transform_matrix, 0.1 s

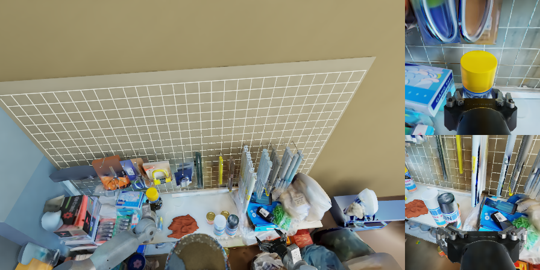R 306 -323 198, 79 23 -56, 29 -96 1, 104. L 592 265 113, 84 4 -55, 4 -100 0, 66. Camera -55 -17 1283, 70 -3 -71, -8 -100 -3
right matrix: 0.536 0.285 0.794 0.306 0.170 -0.958 0.229 -0.323 0.827 0.012 -0.562 0.198; gripper: 0.104
left matrix: 0.547 0.043 0.836 0.592 0.021 -0.999 0.038 0.265 0.837 -0.003 -0.547 0.113; gripper: 0.066

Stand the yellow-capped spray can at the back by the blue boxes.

left matrix: 0.540 0.042 0.841 0.598 0.021 -0.999 0.037 0.265 0.842 -0.002 -0.540 0.112; gripper: 0.025
